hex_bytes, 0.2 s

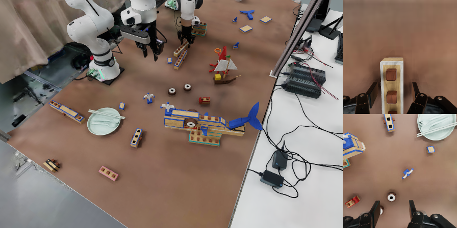R -100 550 703, 0 100 0, -88 0 47, 51. L 102 886 1263, 0 100 0, 83 0 -55, 59. Camera 901, -1 82 57, 100 1 0

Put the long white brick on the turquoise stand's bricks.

8008008008008008006B8803806802800800800547
